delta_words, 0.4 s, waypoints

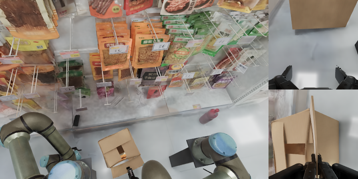R 76 1238 73, -26 71 66, 25 71 -66, 5. L -310 1483 183, 63 75 21, 23 7 -97, 88. Camera 1539, 8 86 50, 100 -9 0

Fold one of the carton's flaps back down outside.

R left 4 up 4 away 11 tipaway 0 close 5 L right 0
